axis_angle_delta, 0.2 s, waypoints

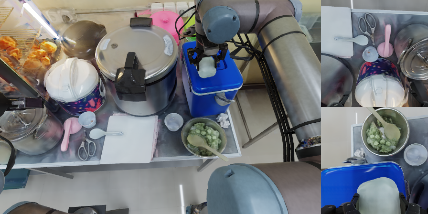R 542 -231 361, -4 -19 -98, 5 98 -20, 63. L 363 382 420, 47 2 -88, -2 100 1, 88. Camera 76 -23 874, 49 -2 -87, -6 -100 -1

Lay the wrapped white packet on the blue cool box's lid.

right position: 0.2 0.0 0.0; rotation: 0.11 -0.76 0.64 0.1; gripper: 2.3
